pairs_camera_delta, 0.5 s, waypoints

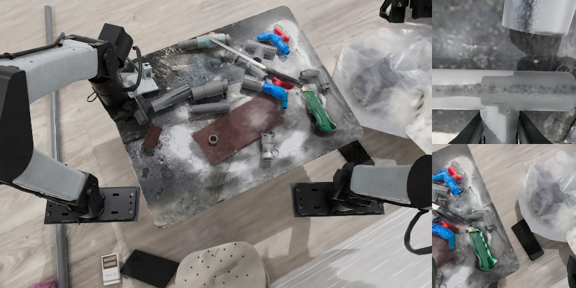R 333 -225 508, -1 -18 98, 100 0 1, 98. L -228 -79 766, -2 33 95, 55 79 -26, 26. Camera 731, 2 -31 -95

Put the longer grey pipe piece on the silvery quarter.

R: position x=+0 y=+0 z=+0 | L: position x=-2 y=-2 z=+0 rotation rx=+0.5 ry=+0.0 rz=+0.6 grip=+22
